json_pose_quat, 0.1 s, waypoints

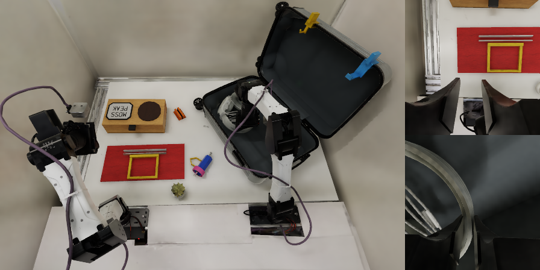R 380 -190 78, -10 -12 -99, -99 13 8, 13. L 192 369 279, 67 3 -74, 3 -100 -1, 31. Camera -180 5 950, 52 -2 -86, -2 -100 2
{"right": {"position": [0.380, -0.190, 0.078], "rotation": [0.076, 0.661, -0.746, 0.012], "gripper": 0.013}, "left": {"position": [0.192, 0.369, 0.279], "rotation": [0.009, -0.933, -0.014, -0.360], "gripper": 0.031}}

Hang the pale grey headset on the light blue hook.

{"right": {"position": [0.379, -0.191, 0.096], "rotation": [0.076, 0.661, -0.747, 0.014], "gripper": 0.000}, "left": {"position": [0.192, 0.368, 0.278], "rotation": [0.012, -0.932, -0.014, -0.362], "gripper": 0.032}}
